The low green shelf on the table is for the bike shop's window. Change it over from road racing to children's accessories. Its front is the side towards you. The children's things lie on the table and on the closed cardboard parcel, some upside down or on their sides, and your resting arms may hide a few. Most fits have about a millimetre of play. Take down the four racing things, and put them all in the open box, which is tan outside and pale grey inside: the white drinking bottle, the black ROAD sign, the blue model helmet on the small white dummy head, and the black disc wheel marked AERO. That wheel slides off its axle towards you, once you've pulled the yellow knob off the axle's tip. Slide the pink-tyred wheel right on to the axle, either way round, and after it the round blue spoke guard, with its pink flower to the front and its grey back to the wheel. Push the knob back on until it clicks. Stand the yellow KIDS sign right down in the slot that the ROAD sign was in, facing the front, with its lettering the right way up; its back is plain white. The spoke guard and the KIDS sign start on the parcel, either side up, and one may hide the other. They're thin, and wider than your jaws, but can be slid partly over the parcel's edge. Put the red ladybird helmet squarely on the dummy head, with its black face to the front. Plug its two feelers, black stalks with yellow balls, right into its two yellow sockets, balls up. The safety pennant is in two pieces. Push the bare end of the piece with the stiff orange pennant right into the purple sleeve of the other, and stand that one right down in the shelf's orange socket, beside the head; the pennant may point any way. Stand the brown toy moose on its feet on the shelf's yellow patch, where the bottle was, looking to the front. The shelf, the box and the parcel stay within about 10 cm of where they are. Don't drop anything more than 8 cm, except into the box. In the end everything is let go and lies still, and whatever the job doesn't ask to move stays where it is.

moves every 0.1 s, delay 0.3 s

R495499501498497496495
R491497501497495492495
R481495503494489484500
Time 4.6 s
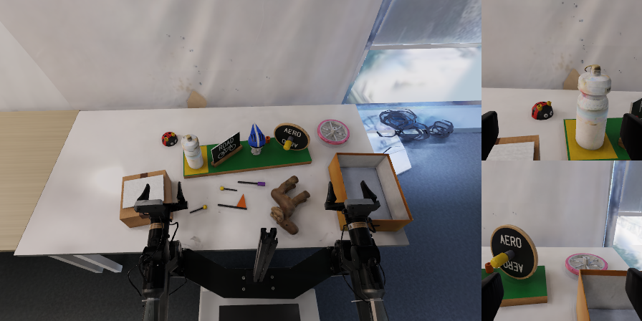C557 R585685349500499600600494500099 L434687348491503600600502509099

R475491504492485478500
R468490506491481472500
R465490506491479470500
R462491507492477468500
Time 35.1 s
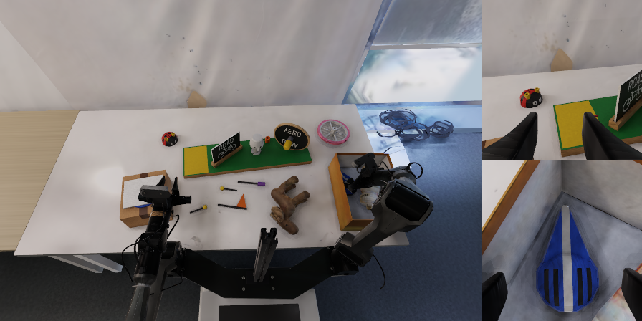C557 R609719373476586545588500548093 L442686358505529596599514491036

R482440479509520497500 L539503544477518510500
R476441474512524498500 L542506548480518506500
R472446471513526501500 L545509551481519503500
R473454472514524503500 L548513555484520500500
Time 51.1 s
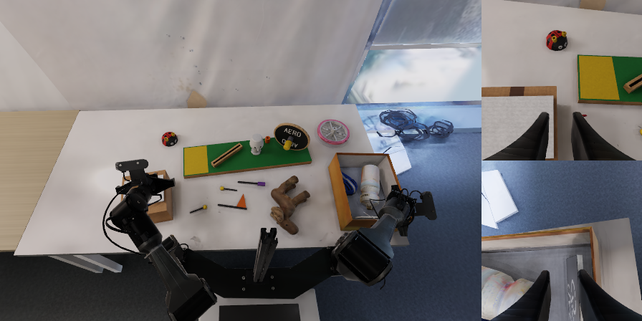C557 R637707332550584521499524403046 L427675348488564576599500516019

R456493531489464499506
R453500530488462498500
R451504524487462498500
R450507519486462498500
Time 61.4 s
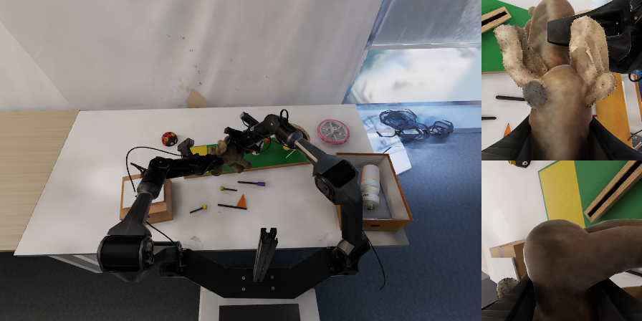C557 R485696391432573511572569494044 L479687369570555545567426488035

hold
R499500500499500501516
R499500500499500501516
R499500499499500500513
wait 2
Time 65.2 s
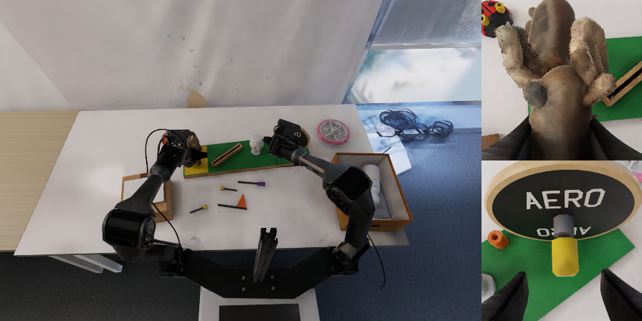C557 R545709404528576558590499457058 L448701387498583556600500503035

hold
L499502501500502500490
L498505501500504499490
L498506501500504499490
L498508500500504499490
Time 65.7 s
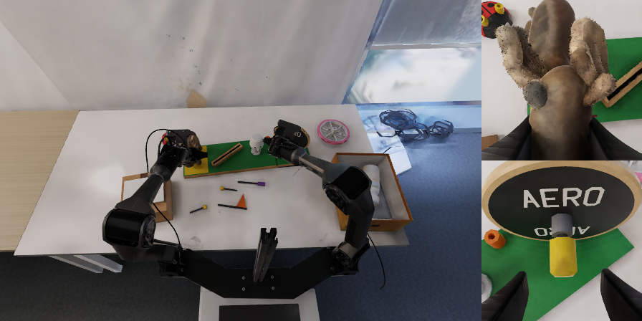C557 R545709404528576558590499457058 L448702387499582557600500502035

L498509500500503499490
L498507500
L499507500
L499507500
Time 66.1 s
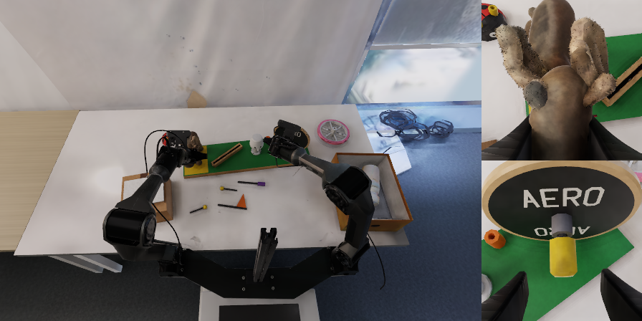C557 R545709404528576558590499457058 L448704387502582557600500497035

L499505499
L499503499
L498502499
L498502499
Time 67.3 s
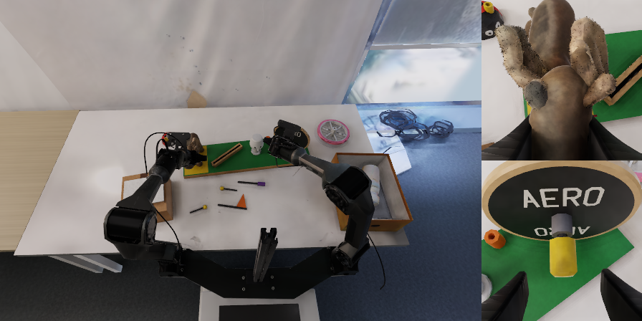C557 R545709404528576558590499457058 L447706387503582557600499497035

R505515512 L500491495500500500520
R505515512 L500482491
R504512510 L500475488
R503509509 L500472488
R502506507 L500475491
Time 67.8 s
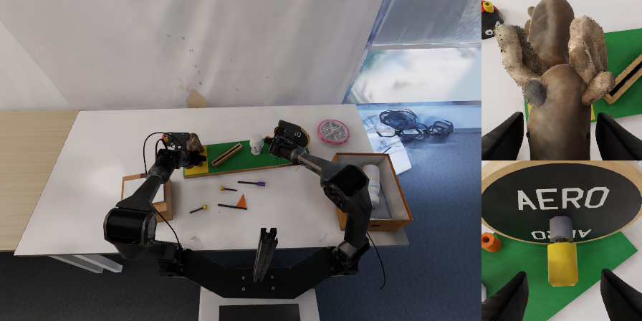C557 R546713407529577558590499456058 L447705386503583556600499496059

R502505506 L500479492
R501502504 L501483494
R500501502 L501486496
R499499501 L501490498
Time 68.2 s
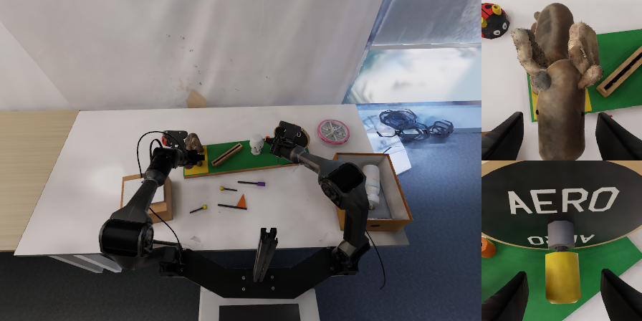C557 R548716409529577557590499457058 L446697382502583556600499497059

L502492500
L502494500
L502494501
L502494501
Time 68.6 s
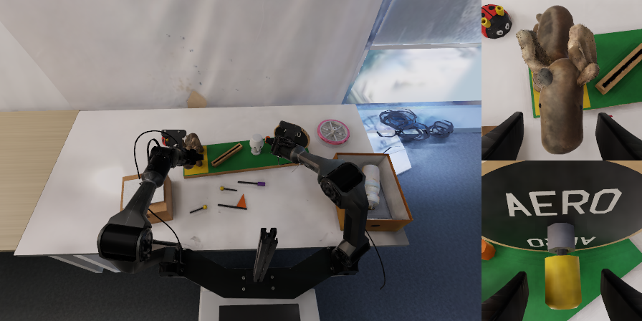C557 R548716410529576558590499457058 L446695381502583556600499497059

L502494501
L502495500
L501497500
hold
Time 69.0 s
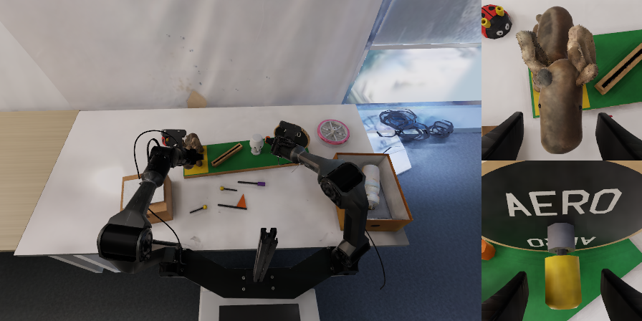C557 R548716410529576558590499457058 L447695381503583556600499497059

hold
hold
R500500501500500500460 L490496496498499499500
R500500501500500500460 L480492492497497499500
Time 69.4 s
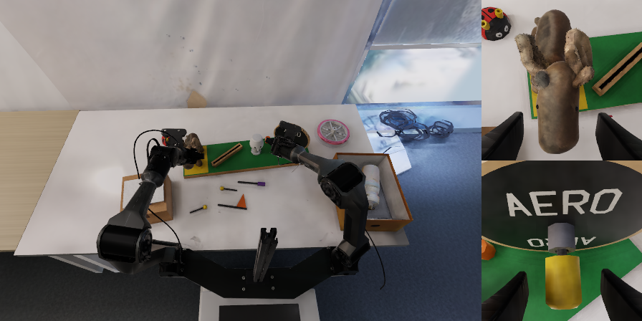C557 R548716410529576558590499457058 L447694381503582557600499497059

R495499491500500500460 L460491483493494499460
R490499481500501499475 L447492475490492498460
R484500472500500499476 L435500468488492499460
R479501465500498500476 L431507465487492499475
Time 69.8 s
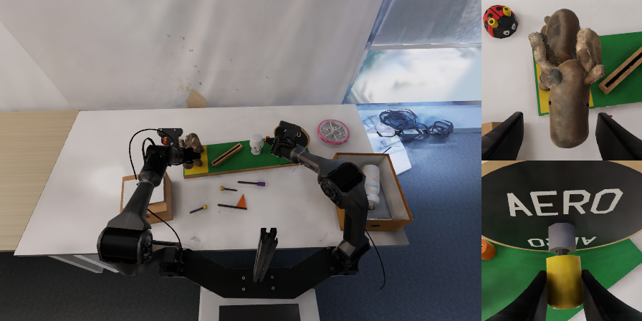C557 R547716409528576558590499457026 L438691378500585553600499502035

R461503469499490500490 L429513464487493500491
R448503475499484500490 L428515464487494500500
R435505485499477500490 L430519465487496499500
R426508494499472500490 L432522466488496498500
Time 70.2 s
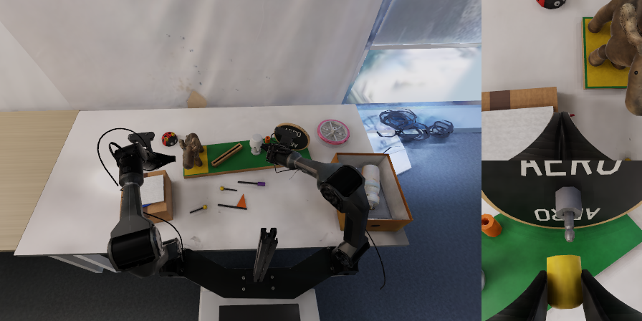C557 R538718400525577559593499462026 L413692366494591540599501515000

R427512505500471501490 L443524471491497497500
R432514511500473501490 L451526476493498497500
R448518515501478500490 L467528483496499497500
R460520518501482500490 L477530489497500498500
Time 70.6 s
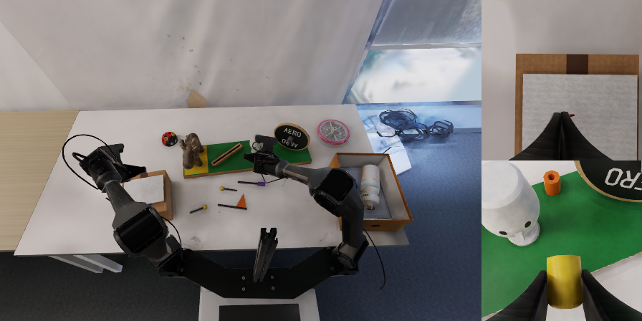C557 R515721398507577563600498491026 L391699354492596528598502521000

R474522513501488501490 L488528496
R483521510501492501490 L495527499
R492517507501497501490 L499522500
R496514505 L501518500
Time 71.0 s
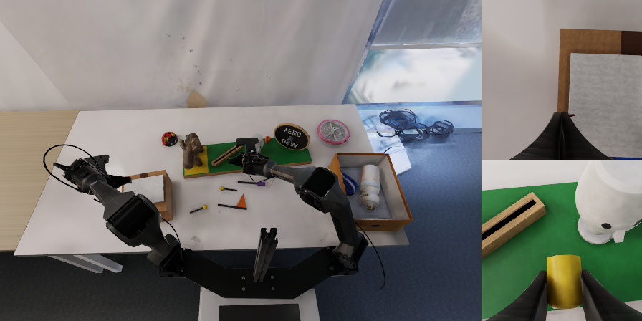C557 R502730402495577563599498510026 L383706351492597524598503521000

R498509504 L501513500
R499506503 L501509500
R500504502 L501507500
R501502501 L502507500
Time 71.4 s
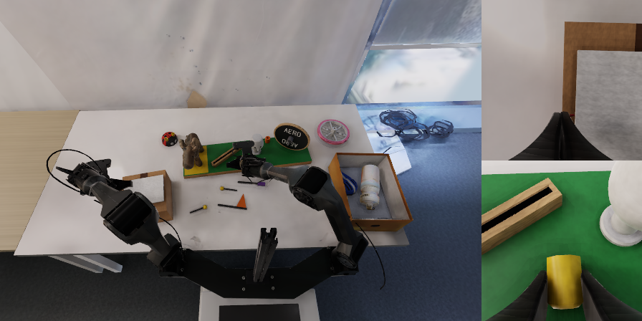C557 R501735404493577564599498512026 L383710351492597524598503520000

L502507500
L502507500501499497500
L501505500
R502501500 L501503500
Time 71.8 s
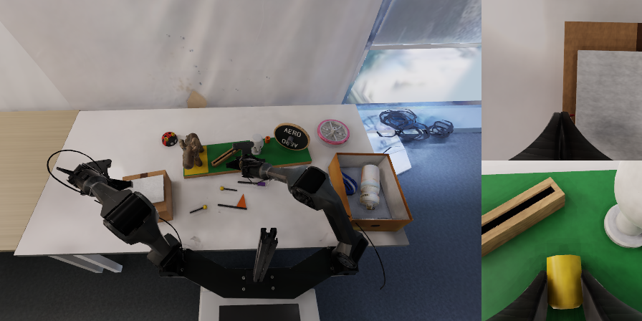C557 R500735404493576564599499512026 L383710351492597524598503520000

hold
hold
hold
hold
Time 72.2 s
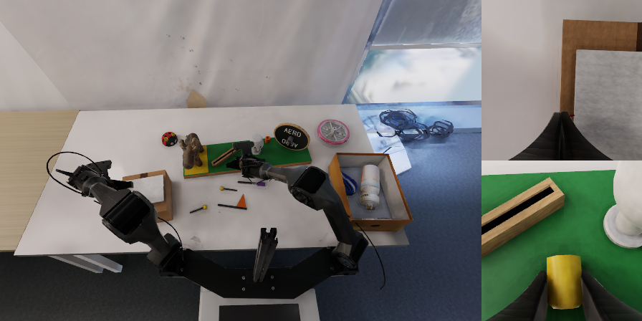C557 R500736404493576564599499512026 L383712351494597525598500521000

R501500500500500500515
R501500500500500499515
R501500500500500499512
hold
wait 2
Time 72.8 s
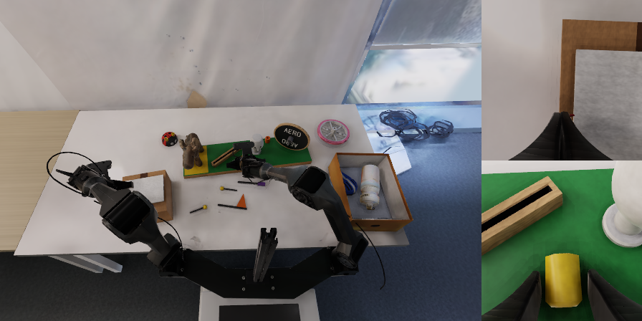C557 R501736404493576564599499512038 L383712351494597525598500521000

hold
R499489493
R499478486
R504468481500496496512
R508463479501493492512
R517470485502487482506
R524478492503482474500
R528486496503478469500
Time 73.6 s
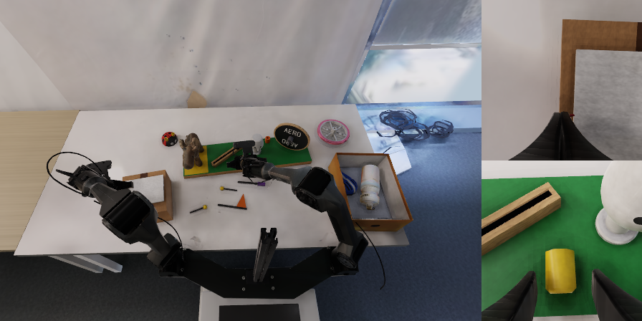C557 R502728400493576564599496515049 L383712351494597525598500521000

R529489499503477467500
R530489503503477466500
R530488505503477466500
R529487506502476466500
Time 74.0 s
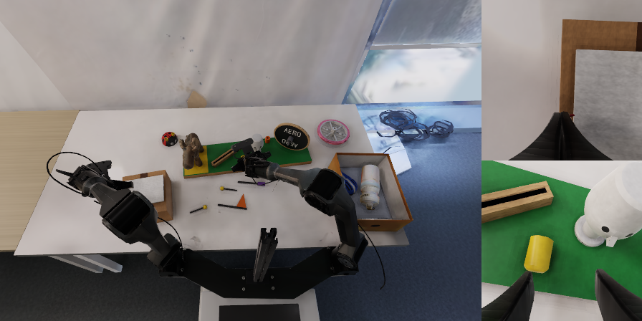C557 R509722398502575566584463539049 L383712351494597525598500521000

R529488506502476467500
R529488506501476467500
R528488506501476467500
R528488506500476467500
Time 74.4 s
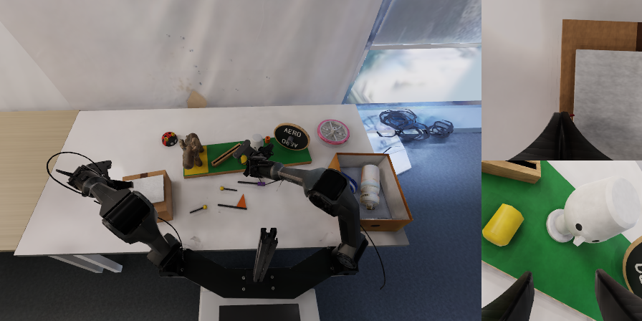C557 R517720399510572569555439556049 L383712351494597525598500521000

R528487506500476467500
R527488506500477467500
R526488506500476467500
R526488506499477467500
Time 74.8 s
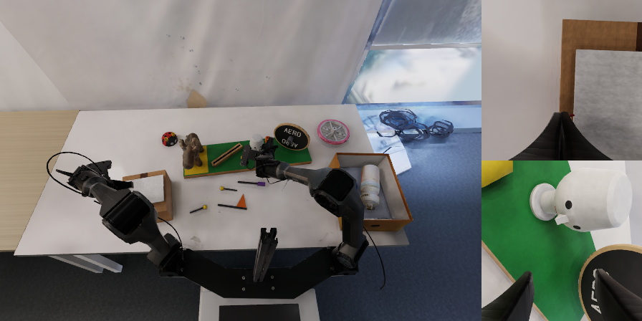C557 R525718401515568572512426567049 L383712351494597525598500521000

R527487506498477466500
R526488506498477466500
R526488506497477466500
R525489508497477467500
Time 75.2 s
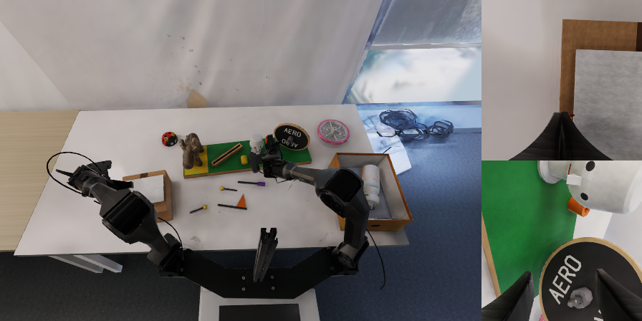C557 R535715403519562576461434564049 L383712351494597525598500521000

R524490509496477467500
R521495513497479470500
R519500517497481473500
R514506521498488483500
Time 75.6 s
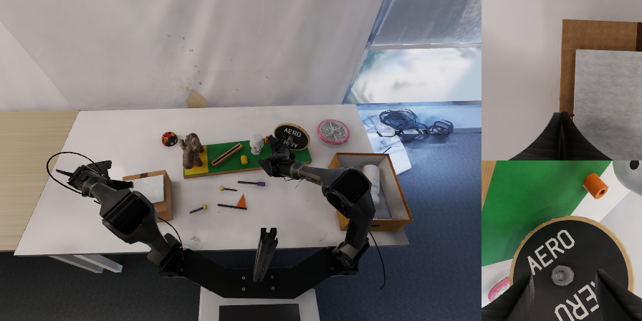C557 R543713405522558578429454554049 L383712351494597525598500521000

R510513524499494492500
R506515522500498498500
R503511520
R501506516
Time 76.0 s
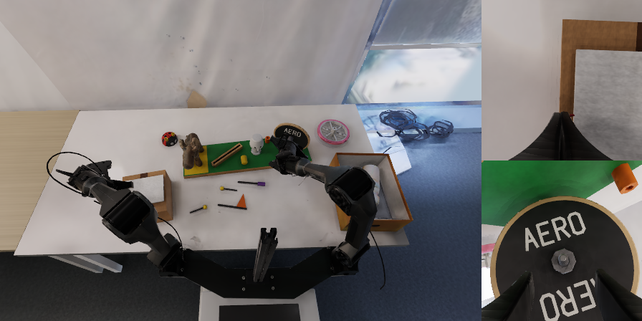C557 R549714411522556580413474542049 L383712351494597525598500521000

R500504513
R499501508
R499500505
R498499503
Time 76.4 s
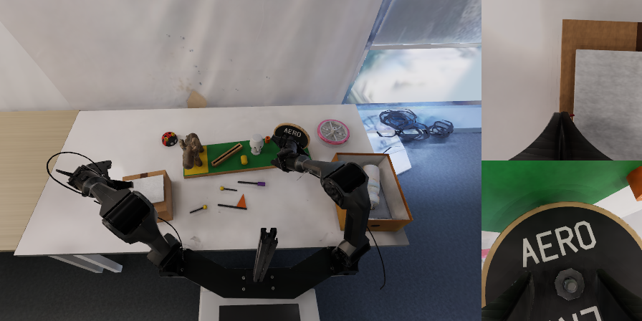C557 R550718416522556580413475541049 L383712351494597525598500521000

R498499503
R499499503
R499498503
R499499503
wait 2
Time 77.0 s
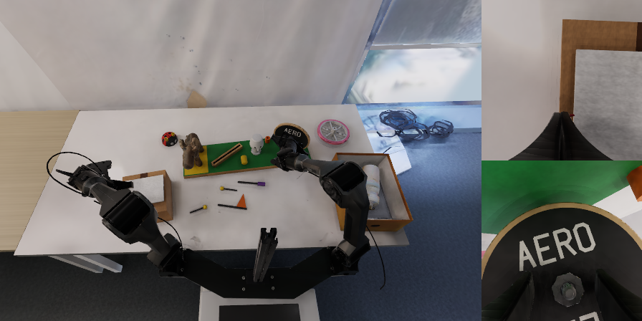C557 R550718417521555580413474541049 L383712351494597525598500521000

hold
hold
R500499500500500500460
R500500500500500500460
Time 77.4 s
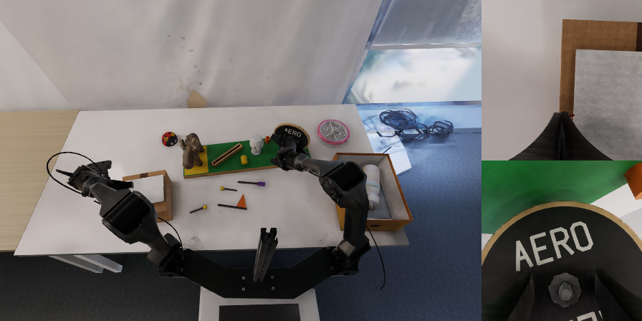C557 R550718417521555581413473541049 L383712351494597525598500521000

R500500500500499499465
R500500499500500499478
R500500499499500500478
R500500499500500500478
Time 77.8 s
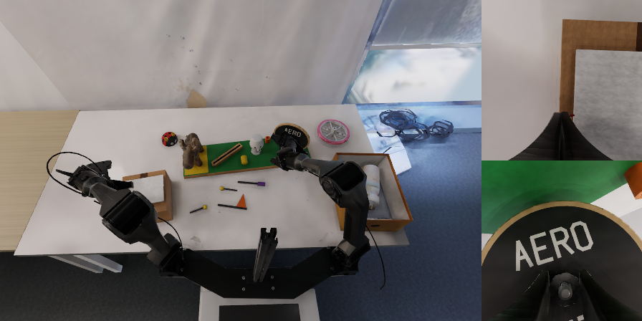C557 R550718417521555581413473541023 L383712351494597525598500521000

R495500490
R490500481
R488500474
R486500470
R486501469
R486501469
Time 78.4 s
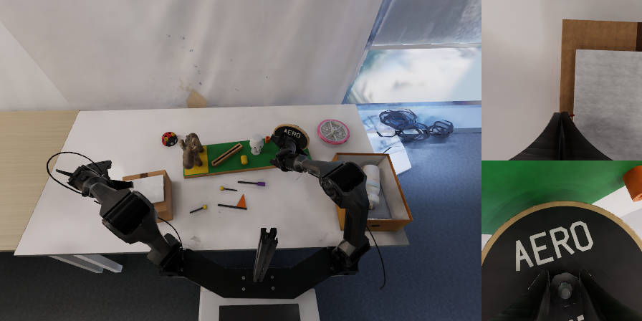C557 R548718414522555581413474541023 L383712351494597525598500521000

R486501469
R486500469499500501490
R492497467500503504490
R498494465501507508490
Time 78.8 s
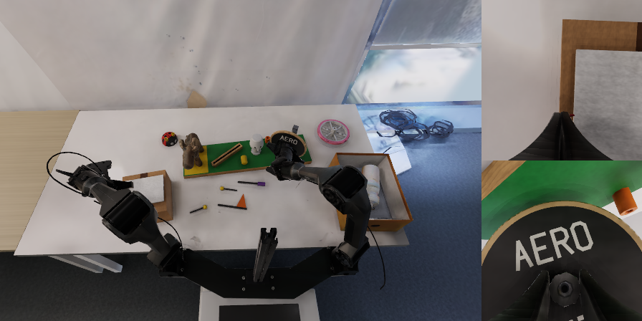C557 R544718404522555581413474541023 L383712351494597525598500521000

R515488466504516515490
R530484469506524520490
R541483473508530524490
R545484476509532526490
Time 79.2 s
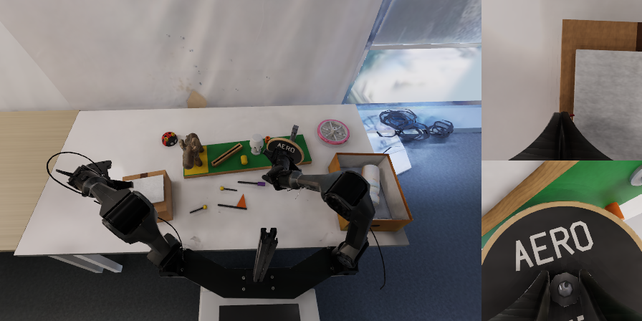C557 R541717395521556580417467545023 L383712351494597525598500521000

R545485481509532526490
R545487484509533526490
R543488488509533525490
R542489490509533525490
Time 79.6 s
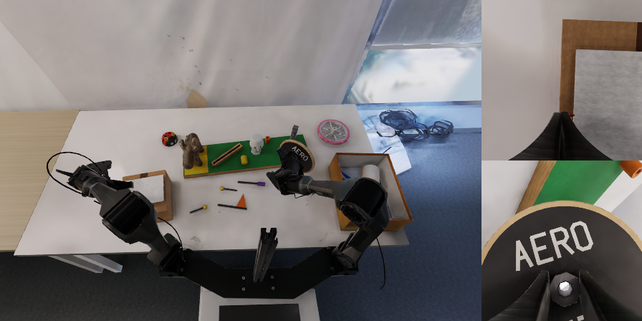C557 R555711388533557575453440565023 L383712351494597525598500521000

R541490491510533525490
R540490492511533526490
R538490492512532526490
R536490492512532526490
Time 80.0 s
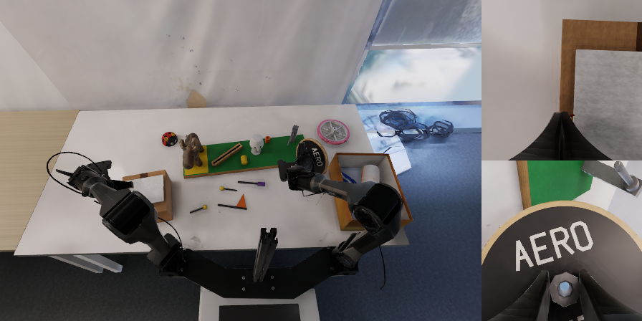C557 R566707386541560569492427568023 L383712351494597525598500521000

R535490492512531526490
R533490492512531526490
R532489493513530527490
R530488494515530527490
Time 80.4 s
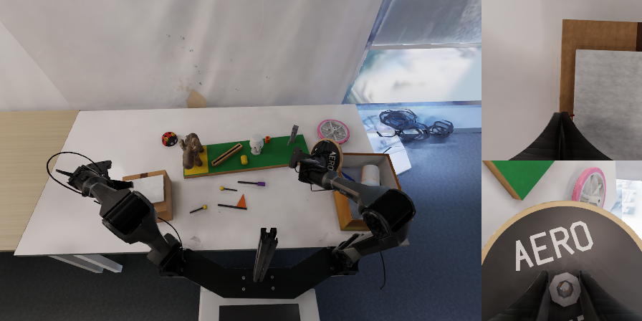C557 R578704385547564561536423553023 L383712351494597525598500521000

R530488494515530527490
R529488494515530527490
R530489494515530526490
R529490494516529526490
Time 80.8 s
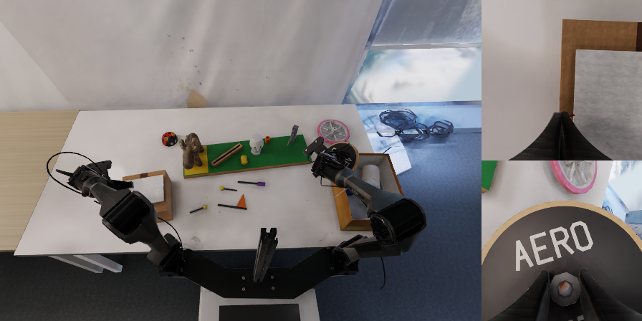C557 R590701382549570553571433523023 L383712351494597525598500521000

R530492493516530525490
R531494493516531524490
R532497493516532523490
R532499493516532523490
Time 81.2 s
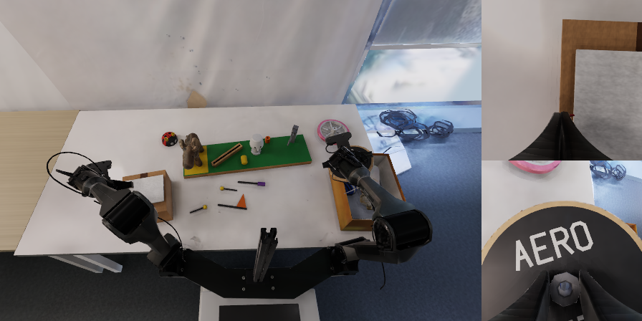C557 R602699379547575546588455485023 L383712351494597525598500521000

R531504493516532522490
R530508494515531520490
R521522497512523515490
R513537498507515510490
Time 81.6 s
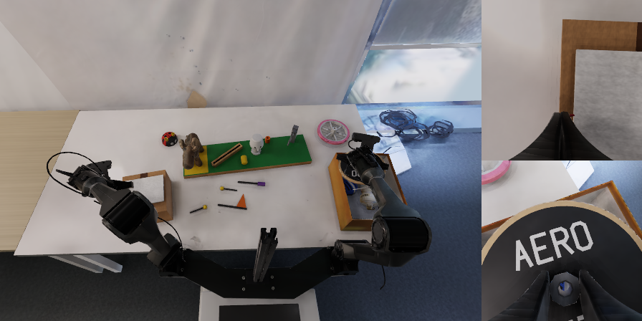C557 R615700376544580540582481447023 L383712351494597525598500521000

R504543500503507506490
R500541501502502503490
R499531502
R499525501
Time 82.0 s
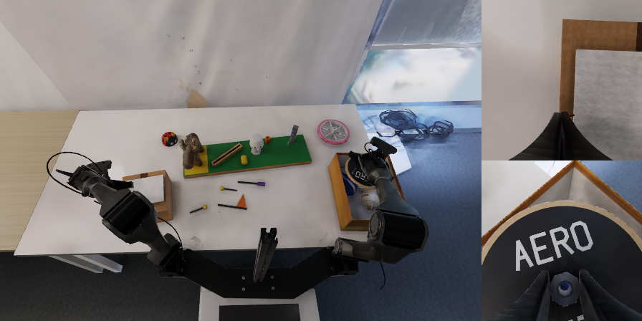C557 R621711374542582538569498428023 L383712351494597525598500521000

R499518501
R499514500
R498509500
R498506499
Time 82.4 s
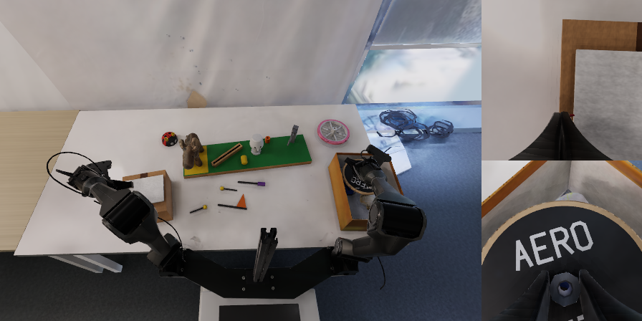C557 R621718375542582539569499428023 L383712351494597525598500521000

R498504499
R498504499
R498504499
R498504499
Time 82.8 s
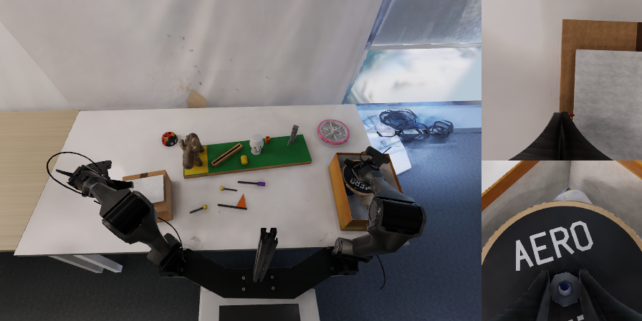C557 R621719375542581540569499428023 L383712351494597525598500521000

R498503499
R499502499
hold
hold
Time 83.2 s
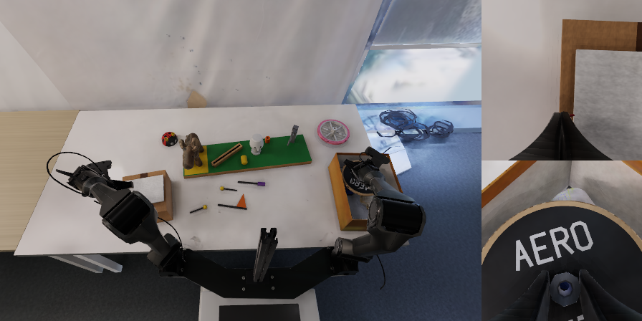C557 R621720375542582539569499428023 L383712351494597525598500521000

hold
hold
R499500500499500500520 L500506500
R499500500499500500520 L500512500
R498487498500501500515 L500514501
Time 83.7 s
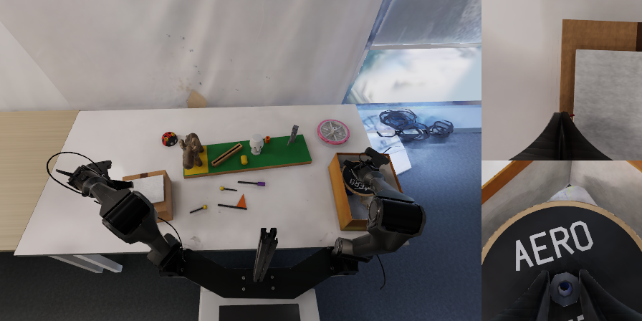C557 R620720375542582540570499428023 L383712351494597525598500521000

R497474496 L499512502
R490461496501497500500 L499509502
R483454496502494500500 L499507502
R463464497506482501500 L499504501
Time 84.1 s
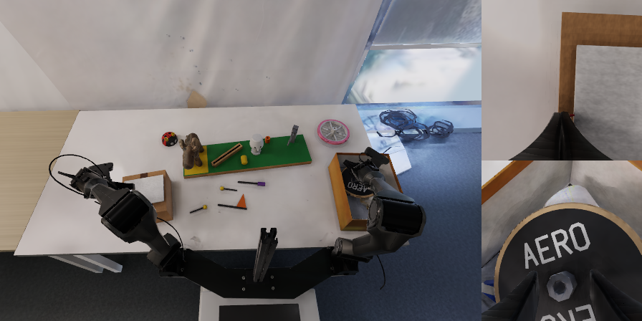C557 R620718374542582539569499428041 L384716350495597524598500522000

R446475500510472502500 L499502501
R434488501512465501500 L504500502
R430496502513462500500 L509500503
R429499503515462499500 L515500504
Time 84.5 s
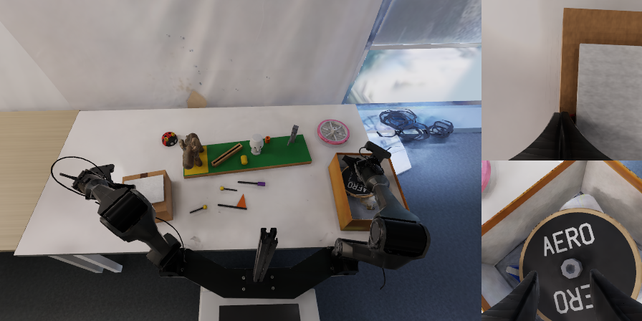C557 R610706373534580549580503440041 L384717350495597524598500522000

R429499504516462498500 L518498505
R430500503516462496500 L520497505
R430500503516462495500 L520497505
R431499501517463494500 L519497504
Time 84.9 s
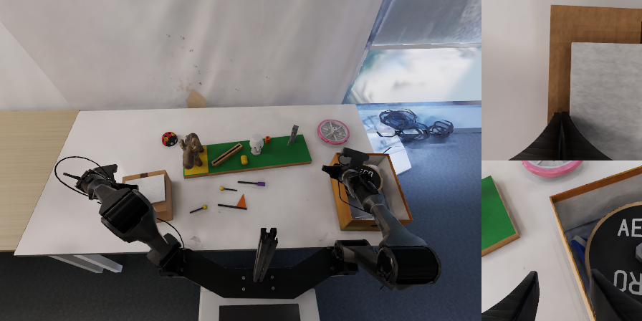C557 R583707374504571571599508486041 L389718352496597525598499521000

R431499500518463493500 L519498504
R431501499518463492500 L517498503
R432501498518464491500 L515498503
R432500497519466491500 L511498503
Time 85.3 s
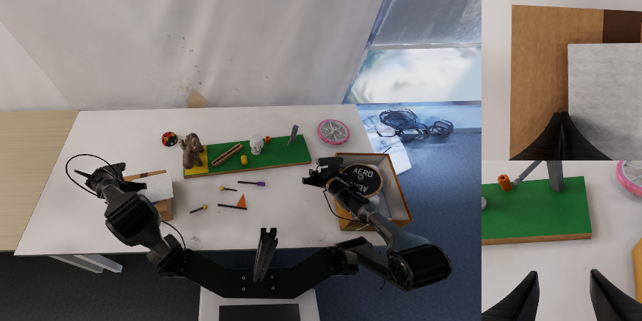C557 R563708374479560577597502525041 L395718353496597525598499521000

R431500496520466490500 L508497502
R430500495522468488500 L504497501
R429499495524469489500 L502497501
R427496497527472489500 L500498501
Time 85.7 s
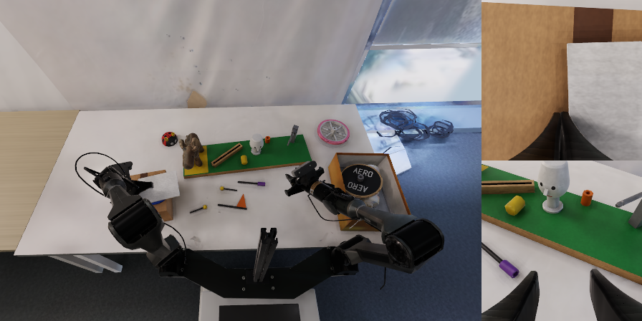C557 R536711371450549571574481565041 L400718354496597524598499522000

R425495497529474489500 L499498500
R424496497532477488500 L499498500
R425496496533479489500 L499498500
R425497495535481490500 L499498500
